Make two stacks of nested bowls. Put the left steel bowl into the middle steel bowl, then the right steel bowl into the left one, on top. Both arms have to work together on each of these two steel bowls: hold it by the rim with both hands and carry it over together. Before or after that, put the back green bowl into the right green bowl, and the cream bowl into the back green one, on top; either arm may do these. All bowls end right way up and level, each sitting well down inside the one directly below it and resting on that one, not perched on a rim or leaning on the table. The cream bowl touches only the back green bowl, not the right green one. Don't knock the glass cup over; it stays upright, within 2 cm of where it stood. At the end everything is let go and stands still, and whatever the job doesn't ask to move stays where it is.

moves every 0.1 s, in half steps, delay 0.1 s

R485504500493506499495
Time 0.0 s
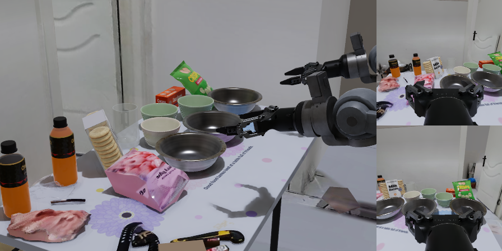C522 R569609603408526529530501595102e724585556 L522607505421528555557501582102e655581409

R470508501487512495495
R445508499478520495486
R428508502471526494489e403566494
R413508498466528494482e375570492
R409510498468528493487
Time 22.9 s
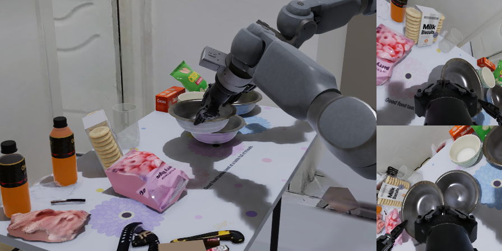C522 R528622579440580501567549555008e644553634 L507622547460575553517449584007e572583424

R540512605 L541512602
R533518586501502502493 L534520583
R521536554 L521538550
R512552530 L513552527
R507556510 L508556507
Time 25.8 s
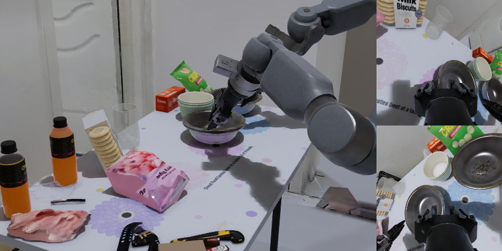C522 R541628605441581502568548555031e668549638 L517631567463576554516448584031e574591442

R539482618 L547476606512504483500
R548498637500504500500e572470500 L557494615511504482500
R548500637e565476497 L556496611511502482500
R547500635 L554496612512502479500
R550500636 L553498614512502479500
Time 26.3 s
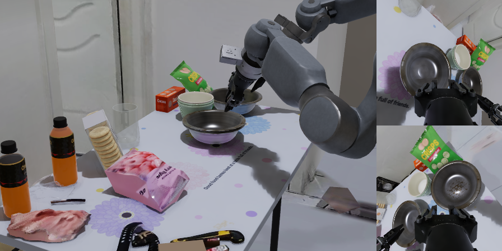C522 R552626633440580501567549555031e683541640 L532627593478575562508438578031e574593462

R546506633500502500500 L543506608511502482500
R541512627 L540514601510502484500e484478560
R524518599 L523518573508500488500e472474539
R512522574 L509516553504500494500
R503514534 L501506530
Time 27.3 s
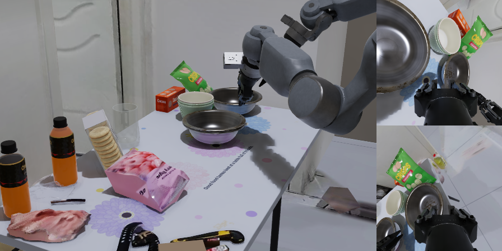C522 R562632663441581501568549555031e687538639 L543632618491572568499431573031e572589479

L498490505
L497492503
L498496501
hold
hold
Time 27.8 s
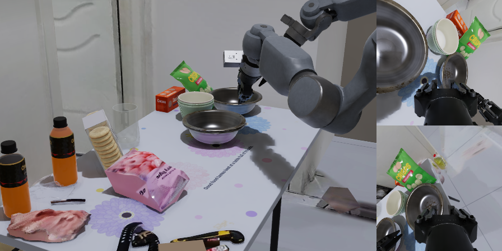C522 R561631663441580501568549555031e687538639 L543631619490572569500431572031e572589480

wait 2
R494514496 L499514512
R486526493 L497526526
R484536490 L500538533e480478524
R487542491 L500542533e474474525
R492536493 L495536522
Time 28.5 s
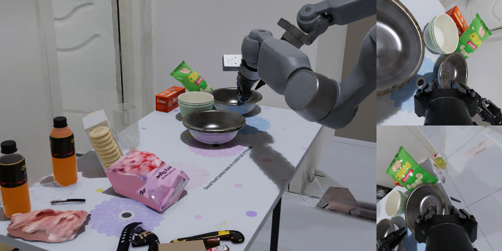C522 R558635662440580502567549555031e684540639 L542635625490571570499430571031e571587483

R495526494 L499530516
R499516498499502498469 L502516508500500500469
R502510499499502498469 L501508502500500500469e487490500
R504506500500500500480 L502504499498500501479e486490498
R504506498500500500493 L499500498498502501495
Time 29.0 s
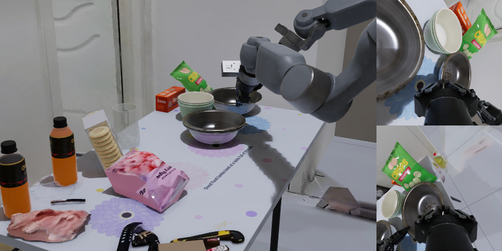C522 R556639661440580501568550554007e682543639 L542640628490571570498430571006e569584486

R505506497499500498493 L501502497498502501495
R506506499499500498493 L502502499500502500495
R508490498 L505486497
R512474497 L509472496
R517444494 L515442493
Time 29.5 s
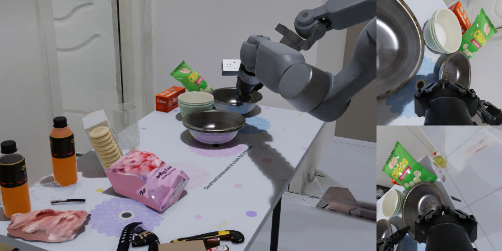C522 R557638660440580501568550554007e683542639 L543639627491572569499430572006e568583485

R521422493 L518422492e469482486
R519418493 L519418493e463476486
R517428494 L516426492
R512460497 L509458496
R503484501 L502482499
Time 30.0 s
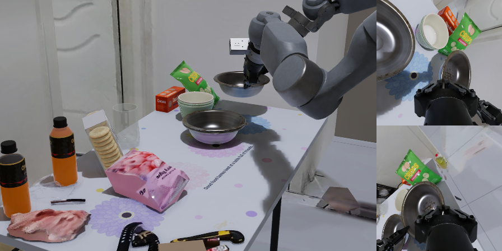C522 R562622658441580501568550554007e690534639 L547623625491571569499430572006e563580482

hold
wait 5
R491494480 L489494481
R482488460 L479488459
R466486427 L465484428
R457484407 L456484406e472494411
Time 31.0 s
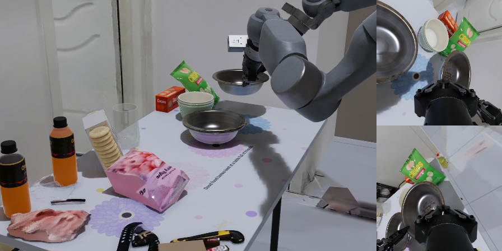C522 R559620652441581501568549554008e690534639 L545620619491571570499430572006e561580476

R451488388 L449488389e475494397
R446490384 L444490385
R447496381 L445496382
R446500379 L445500380
R448504383e435564488 L446506384
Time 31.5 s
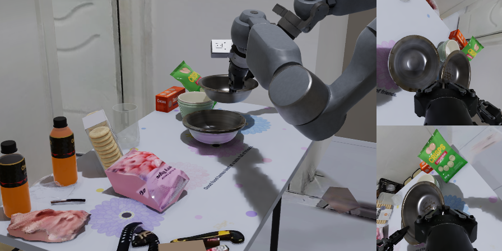C522 R546618624441580501568549554008e680542640 L532618591491571570499430571006e557579451

R451506388e433570483 L449508389e520496409
R462522412 L460524413e524502434
R472538434 L470538435
R486552460 L484552461
R495556480 L493558479
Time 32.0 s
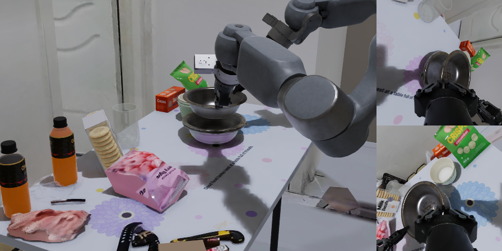C522 R536622602440580501568550555008e666554636 L522622569491571570500430571006e560577432

R503552492 L498554492
R505548496 L500548496
R503538497 L499540498
R503534497 L500536496
R503520497 L498522496
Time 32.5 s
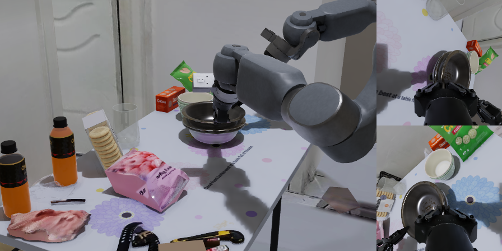C522 R536632601440580501568549555008e665558634 L521632568491571570500430571006e562579430

R503512497e502512495 L501514497
R501504497e502510495 L499506498
R502504499 L499506498
R504504498 L499506498
R504504498 L499506498
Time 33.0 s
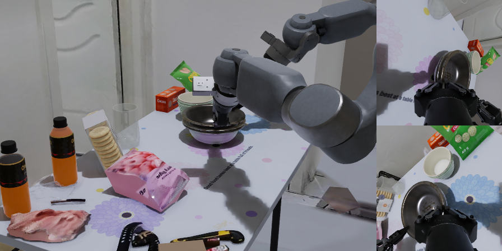C522 R536634601440580501568549554008e665560634 L521634568491571570500430571006e563579430

R501502497 L499506498
L499504498
hold
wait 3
R500500500500500500514 L497502499497498499514
R500500500500500500509 L497500499497498499511
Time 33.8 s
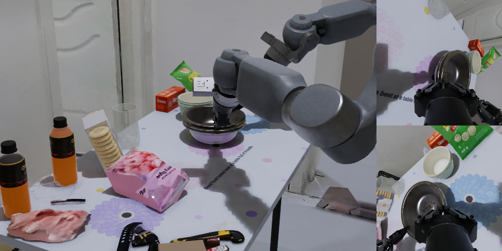C522 R536634601441580501568549554008e665560634 L521635567491571569499430572007e563579431

R500500500500500500507 L503496501500502500508
L506502499
L504502500
L504502500
L504502500
R507498506500500500516 L504498494500500500517
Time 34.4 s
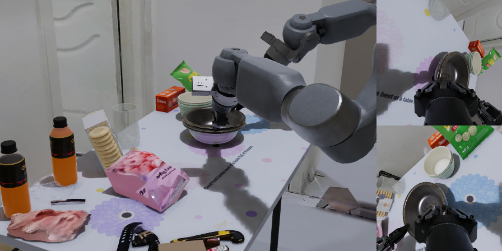C522 R536634600440580501568550554015e665560634 L521634568490571569499430572015e562579430

R510494508500500500516 L504492485500500500517
R513476509499500498512 L501474482500500500512
R507454501 L499456487
R511428504 L505432487
R521418503 L511416482
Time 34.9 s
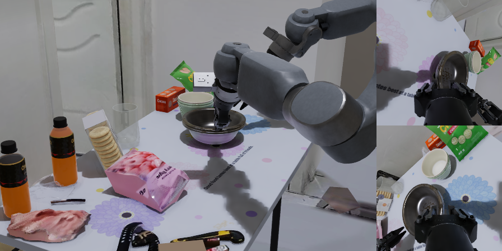C522 R540630602442582501569548554031e668557635 L522630563491573568499432573031e562577426

R544418500 L528418465
R562422496 L543422454
R557438496e562466505 L541440461
R545454492e549476502 L534450473e515490466
R523474492 L519470489e512500483
